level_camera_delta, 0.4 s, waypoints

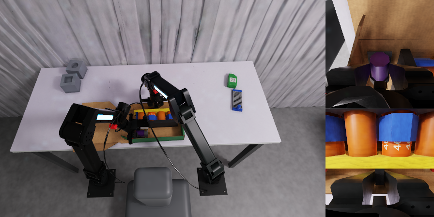R -54 965 563, 1 100 -9, -100 0 -5, 14. L -148 970 406, 44 90 2, -6 0 100, 34. Camera 1004, -1 87 50, 100 2 0

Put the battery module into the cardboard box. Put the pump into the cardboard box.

R502490494496500499486 L498503496498500502466
